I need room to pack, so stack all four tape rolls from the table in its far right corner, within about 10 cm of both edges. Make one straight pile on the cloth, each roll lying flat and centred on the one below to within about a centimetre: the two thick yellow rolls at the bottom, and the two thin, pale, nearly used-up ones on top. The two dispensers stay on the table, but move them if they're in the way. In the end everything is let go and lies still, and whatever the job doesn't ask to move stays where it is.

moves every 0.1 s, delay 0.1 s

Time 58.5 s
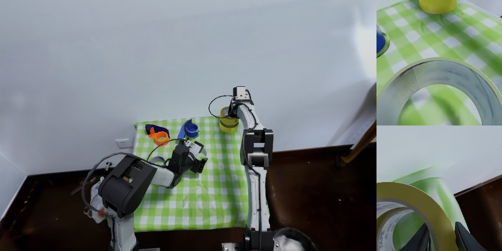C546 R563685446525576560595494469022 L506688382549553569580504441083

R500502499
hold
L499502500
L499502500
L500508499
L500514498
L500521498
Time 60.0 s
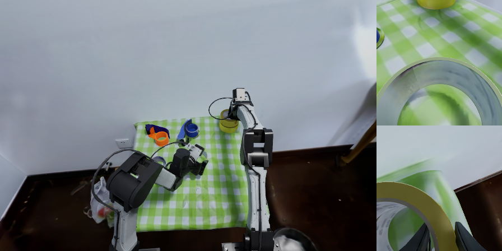C546 R563688444525578558595493469022 L507694383550551570580504440083

R501503505 L497522496
R500504505 L496523495497499501490
R500504505503500500490 L496524495497499501490
R500502506503499500490 L496523495497500501490
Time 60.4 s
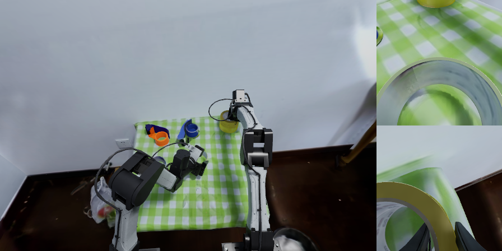C546 R563690444525578558595493469022 L507695383550551570580504440083

R501501504 L496521494497500502490
R500501503 L496518494497500502490
R500501503 L496517495497500502490
R500501502 L496517495497500502490
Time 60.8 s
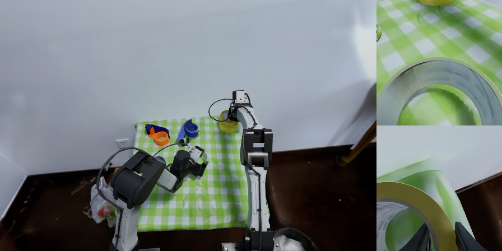C546 R563690445525577559595493469022 L507697383550551570580504440083

R500501502 L496517495497500502490
R500501502 L496516495
L497511497
L499504499
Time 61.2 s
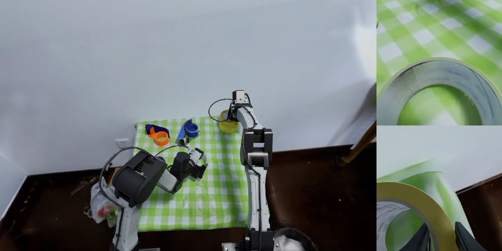C546 R563690445525576560595493469022 L507700382549554569580504440083

hold
hold
hold
R499501500500500500531 L500500500501499500516
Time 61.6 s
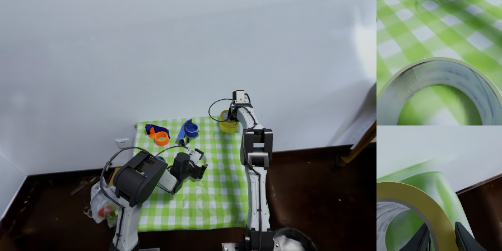C546 R563690446524576560595493470022 L507701381549554569580504440083

R499501500500500500531 L500500500501500500516
R499501500500500500520 L499501500500500500512
R499502498 L499502499
R499503498 L499503499
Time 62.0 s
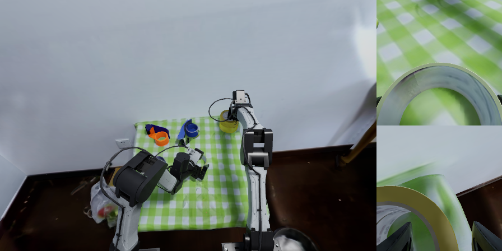C546 R563690446524575561595494470051 L507700382550552569580504440097

R499502498 L499503499
L499503499
L499503499
L499503499
L499502499
L499502499
L500502499
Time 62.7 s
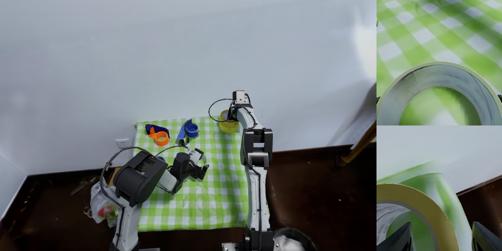C546 R563690446524576561595493470051 L507700382549553569580504440097

hold
hold
hold
hold
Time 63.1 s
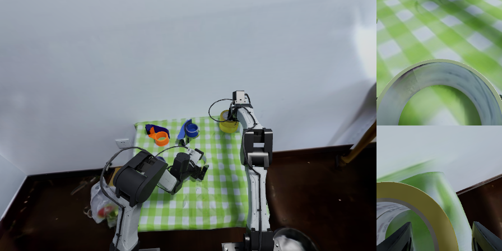C546 R563691446524576560595493470051 L507701381549553569580504440097

hold
R500495499 L498496498
R499491497 L496493496
R497484494 L493486493
R494476491 L491475492502499499500
R494468488 L491462492504499498500
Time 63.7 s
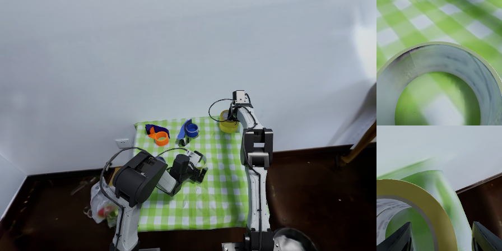C546 R563689445524577560595493470051 L505703379548557567580503440097

R493465487 L490455492504499497500
R492464485 L487455489503499498500
R491465482 L484458485
R486475474500497500506 L478462484498496500500
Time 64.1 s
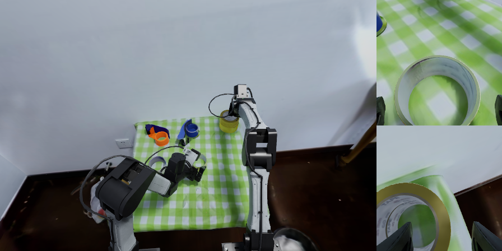C546 R562677442524575561595494470051 L502691375549554568580503440097

R481484468502494500506 L472464485495493502500
R482492473502494500500 L475474489494493502500
R478492480507491500508 L471478489492491503500
R476493483510489500508 L467482489490489503500
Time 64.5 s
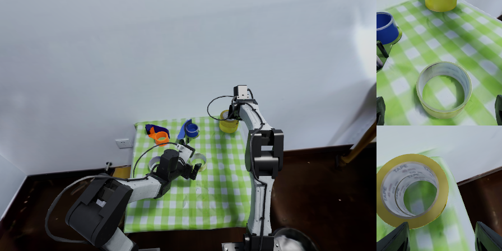C546 R558673430522577560596494473058 L496680370547555569582502443097

R472497475510488500505 L461477489489487504500
R477491488510490500500 L470477494493490502500
R476488491512490500508 L471473495494490502500
R475490488513489500508 L468473493492489502500
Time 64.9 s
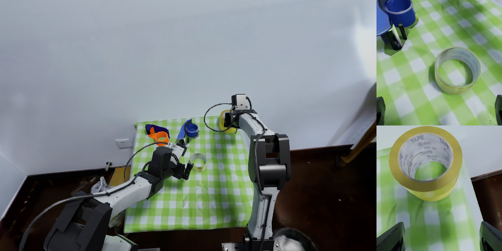C546 R552674420516575565598495482066 L487675366539563567587500450097

R472497477511488500505 L462468491492487503500
R477495486509490500500 L471469494495490502500
R477492489511490500508 L471471493494490502500
R476494486511489500508 L468475490492489503500
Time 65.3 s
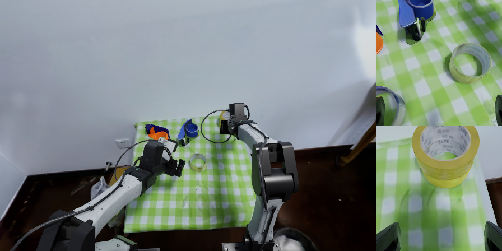C546 R546675411510571570599496490074 L478668364531569565591498458097

R472500475510488500505 L461470489491488503500
R476498484509490501500 L470471491495490502500
R476496486510490501508 L470470490495490502500
R476497484511489501508 L468473487493490503500
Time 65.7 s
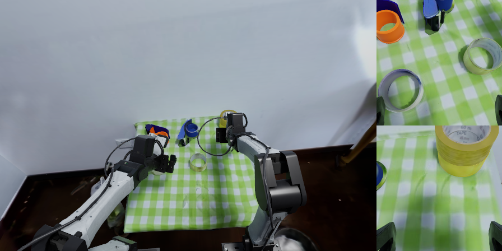C546 R540676402503567574600497499082 L469662362524575562594498467097

R472501475510488500505 L461468487492488503500
R476498484509490500500 L470471489496491502500
R475497485510490501508 L471472487495492502500
R474498483511489501508 L470473484493492503500
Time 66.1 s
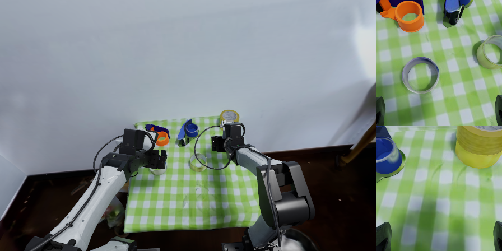C546 R534678394496563578600497507089 L459656360516580558597497477097

R471504474510488501500 L464468485493490503500
R469504472510487501500 L465468485493490504500
R468503474511487501500 L465474483491491504500
R472501478511489501500 L470480483491493504500
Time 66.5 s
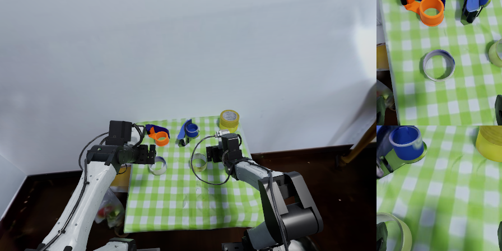C546 R526681383487558580598497518095 L449647358509584554599498488097

R472502479511489501500 L469478483491493504500
R472503478511489501500 L469476482491493504500
R472505479511489501500 L468474483492492504500
R474506481510491501500 L469475482492493504500
